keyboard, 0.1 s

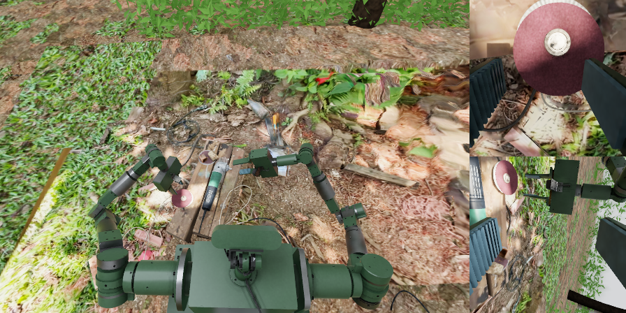R 43 984 629, -90 42 9, -42 -91 4, 70. L -256 1187 636, 24 96 -10, -36 -1 -93, 55. Camera 1267, 2 82 57, 100 -2 0

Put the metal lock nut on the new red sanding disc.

R> x1 L> a13 r15 w14 z8
